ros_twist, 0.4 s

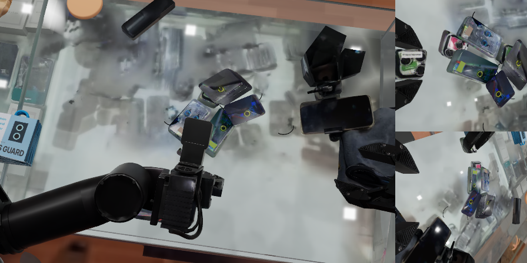R 432 -239 156, 35 57 -75, 85 -53 -1, 74. L 400 37 53, 36 -9 -93, -10 -99 6, 48. Camera 165 13 1061, 32 4 -95, 13 -99 0

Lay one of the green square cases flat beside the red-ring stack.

right_twist: {linear: {x: 0.000, y: 0.000, z: 0.000}, angular: {x: 0.00, y: 0.00, z: 0.00}}
right_gripper: {position: 0.074}
left_twist: {linear: {x: -0.043, y: -0.024, z: -0.024}, angular: {x: 0.04, y: -0.01, z: 0.12}}
left_gripper: {position: 0.041}
